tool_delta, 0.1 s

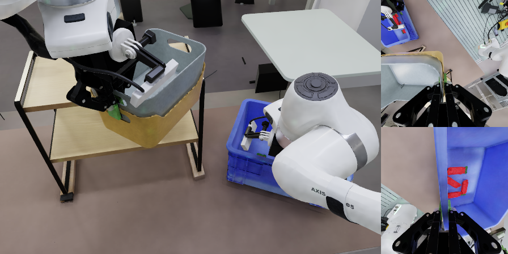R 246 655 467, 8 97 23, 32 -24 91, 15. L -124 347 368, 5 100 7, -54 8 -84, 7. Camera 806, 0 73 69, 100 0 0

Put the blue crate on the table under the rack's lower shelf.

R496468489499498509485 L476496491500499484494
